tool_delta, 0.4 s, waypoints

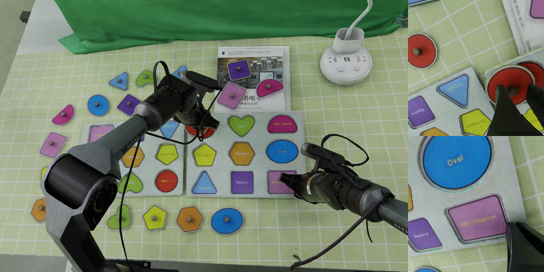R 138 815 217, -14 96 24, 91 22 -35, 5. L -115 765 393, 2 98 22, 89 8 -46, 30. Camera 837, -11 90 41, 99 12 0

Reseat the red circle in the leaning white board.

R498503503499499500499 L489500517499499500489
